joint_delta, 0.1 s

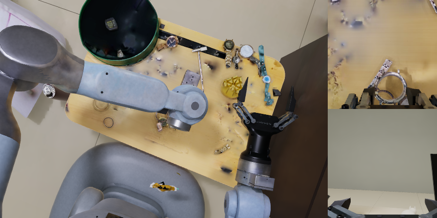R joints -88 69 24 121 15 4 5, 475 -188 350, 98 19 3, 19 -98 1, 103. L joints -5 -74 76 -87 -150 9 -74, 352 2 55, -1 10 -99, -1 -99 -10, 45. Camera 293 9 1056, 4 1 -100, 37 -93 1

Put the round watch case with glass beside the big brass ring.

L494523508477515522513485
